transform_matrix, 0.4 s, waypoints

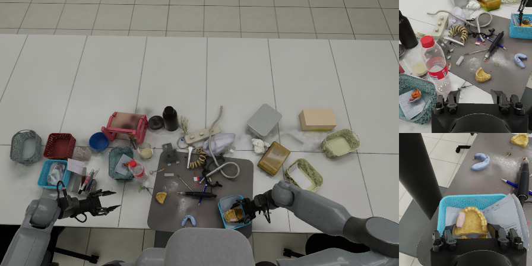R 247 -177 49, -18 55 -82, 95 30 -1, 64. L 279 340 189, 33 -62 -71, -89 -46 0, 59. Camera 73 -24 1303, 43 1 -90, 3 -100 0
right matrix: -0.246 0.953 -0.179 0.247 0.780 0.304 0.547 -0.177 0.575 -0.005 -0.818 0.049; gripper: 0.064
left matrix: 0.330 -0.886 0.326 0.279 -0.629 -0.464 -0.624 0.340 0.704 0.001 -0.710 0.189; gripper: 0.059

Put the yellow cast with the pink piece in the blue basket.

right matrix: -0.249 0.952 -0.180 0.246 0.781 0.307 0.543 -0.178 0.572 -0.005 -0.820 0.044; gripper: 0.079
left matrix: 0.330 -0.885 0.327 0.279 -0.629 -0.465 -0.623 0.340 0.704 0.000 -0.710 0.189; gripper: 0.060
